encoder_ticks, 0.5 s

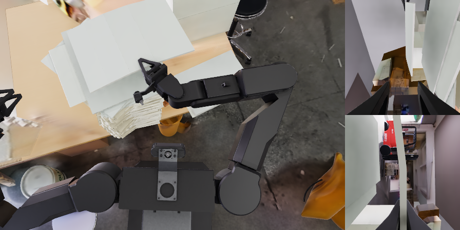R joints -99 21 86 -123 -13 1 57, 388 99 553, 71 70 -2, 2 0 100, 5. L joints 110 -110 -83 96 -5 -27 72, 256 481 565, 56 -83 0, 0 0 -100, 34. Camera 0 -14 1223, 30 1 -95, 3 -100 0
920,2289,3023,651,1905,2064,2701,5,3303,794,1103,3135,1989,1746,2872,34

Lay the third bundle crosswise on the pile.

916,2160,3046,724,1909,2044,2739,0,3303,794,1103,3135,1989,1746,2872,35
